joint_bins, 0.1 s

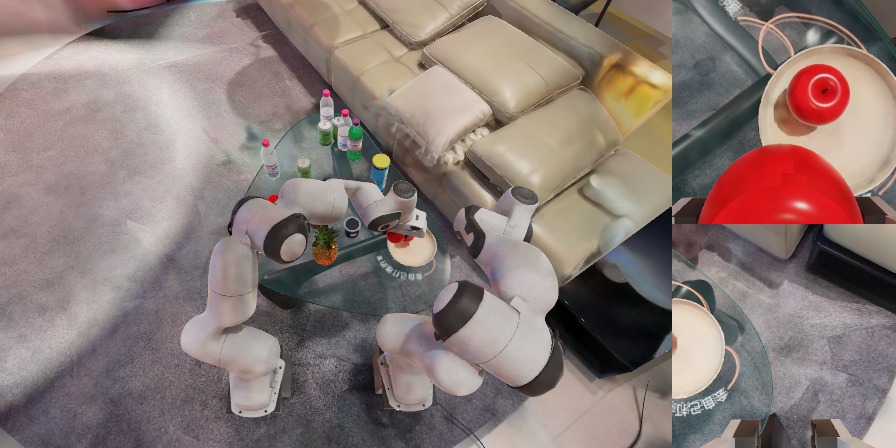R joints -9 -23 -31 -153 -16 132 47, 301 -504 263, 0 0 -100, -51 -86 0, 26. L joints -18 36 -35 -107 27 137 -4, 415 -248 151, 2 -6 -100, -30 -95 5, 67. Camera -192 -14 1268, 51 -1 -86, -3 -100 0

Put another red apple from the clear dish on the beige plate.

128 128 128 128 128 128 128 85 122 134 131 134 130 126 126 204
